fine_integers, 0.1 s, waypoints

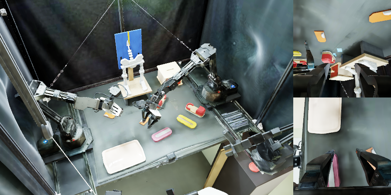R -88 52 78, -23 54 -81, 97 6 -24, 54. L 3 185 170, 32 -56 -77, 86 51 -1, 44. Camera -826 349 1153, 63 -26 -73, -38 -92 0
-8843,5240,7767,-18053,-17794,-3018,5383,300,18515,17041,12361,21720,-4577,4411

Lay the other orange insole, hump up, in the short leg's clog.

-5437,4864,6446,-17055,-21542,-2120,5426,300,18515,17042,12450,21735,-4543,4423
